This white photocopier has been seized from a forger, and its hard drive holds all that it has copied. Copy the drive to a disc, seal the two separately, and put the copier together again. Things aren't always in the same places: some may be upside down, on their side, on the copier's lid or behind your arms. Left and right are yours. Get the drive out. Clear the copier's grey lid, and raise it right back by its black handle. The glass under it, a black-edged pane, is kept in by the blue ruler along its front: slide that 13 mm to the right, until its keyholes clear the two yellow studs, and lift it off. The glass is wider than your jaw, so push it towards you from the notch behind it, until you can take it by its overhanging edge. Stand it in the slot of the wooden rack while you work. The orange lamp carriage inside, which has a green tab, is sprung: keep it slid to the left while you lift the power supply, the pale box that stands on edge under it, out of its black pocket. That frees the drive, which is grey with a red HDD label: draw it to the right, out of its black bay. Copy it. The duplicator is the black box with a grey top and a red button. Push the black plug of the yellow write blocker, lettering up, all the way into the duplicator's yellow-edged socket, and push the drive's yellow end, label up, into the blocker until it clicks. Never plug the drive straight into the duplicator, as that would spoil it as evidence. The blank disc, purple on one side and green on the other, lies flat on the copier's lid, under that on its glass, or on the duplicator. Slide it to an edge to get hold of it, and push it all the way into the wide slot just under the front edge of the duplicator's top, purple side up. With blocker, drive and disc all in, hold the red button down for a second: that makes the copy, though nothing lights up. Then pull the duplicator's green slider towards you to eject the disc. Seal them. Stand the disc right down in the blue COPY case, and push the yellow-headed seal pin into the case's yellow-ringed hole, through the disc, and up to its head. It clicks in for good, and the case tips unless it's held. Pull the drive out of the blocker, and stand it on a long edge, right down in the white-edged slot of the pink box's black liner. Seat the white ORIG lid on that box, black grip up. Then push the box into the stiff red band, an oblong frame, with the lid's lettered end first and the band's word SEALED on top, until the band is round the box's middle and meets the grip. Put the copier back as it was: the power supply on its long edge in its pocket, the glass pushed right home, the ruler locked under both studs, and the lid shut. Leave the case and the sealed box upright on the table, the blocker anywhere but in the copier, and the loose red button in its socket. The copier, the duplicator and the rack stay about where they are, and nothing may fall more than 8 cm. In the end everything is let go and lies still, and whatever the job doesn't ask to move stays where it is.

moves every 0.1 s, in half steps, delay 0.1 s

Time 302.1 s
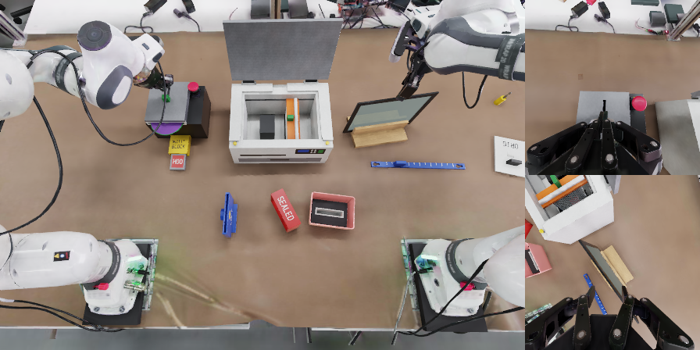C571 R604678380500600498547502588055e637567275 L414693398501594534600499500001e383569283

R502498501499560498500 L494488524
R500498500499558498500 L500490521
R500498500501558498500 L502494516
R500498500501560498500 L505500509
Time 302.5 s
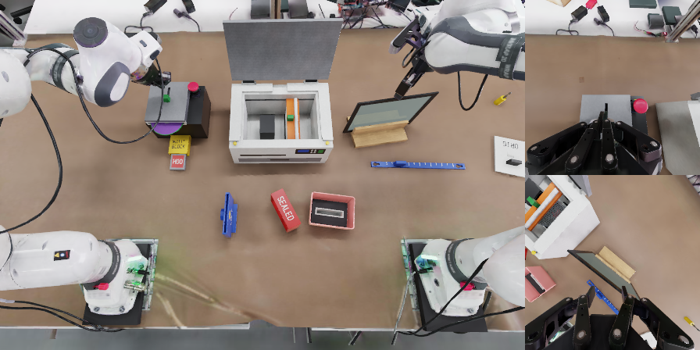C571 R605678381500600497570502571055e637567275 L412691400501593536600500498001e383569283

R500498500501560498500 L504506505
R501498502501560498500 L503508503
R502498501501558498500 L502508501
R502498501501558498500 L503508503
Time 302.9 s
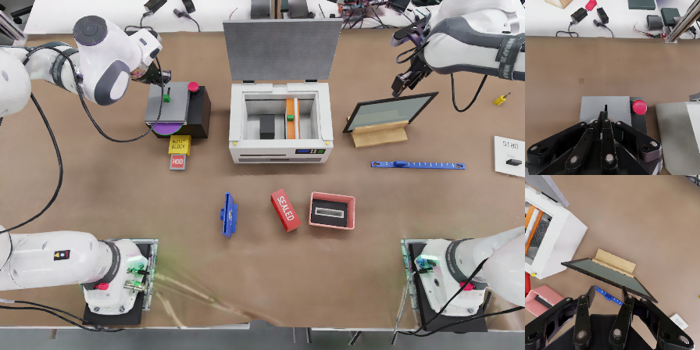C571 R604678380501600497587501548055e637567275 L413690401501593536600500498001e383569283

R501498502501560498500 L503506503
R501498502501560498500 L501504504
R501498502502560499500
R501500504502558499500
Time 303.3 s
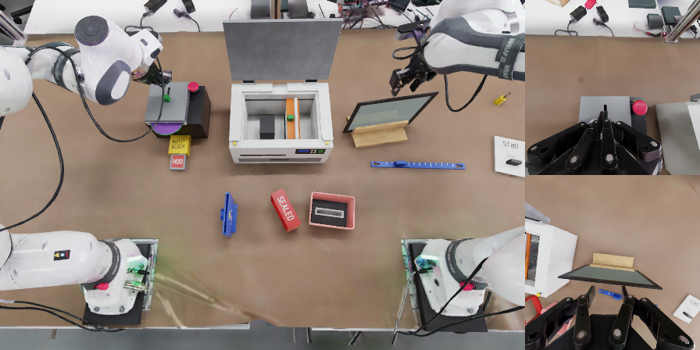C571 R604678380501600497598500522055e637567275 L413691401501594535600499498001e383569284

R501500504502560499500
R501500504501560498500
R499500504501560498500
R499500504501558498500
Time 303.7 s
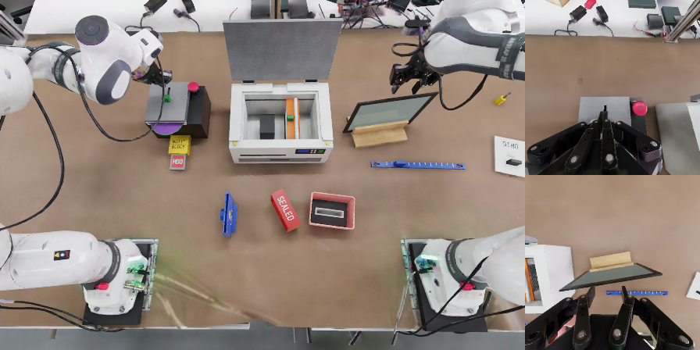C571 R605678380500600497600499493055e637567275 L413691402502594535600499498001e383569284

R499500504501558498500
R499500504502560499500
R502500506502560499500
R500502506502560499500
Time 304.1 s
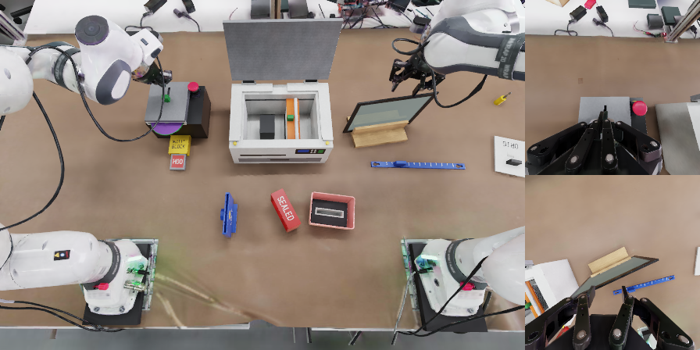C571 R605678380500600497594499466055e637567275 L413691402502594535600499498001e383569284

R500502506501560498500
R499502504501560498500
R497502505501558498500
R500502506501558498500
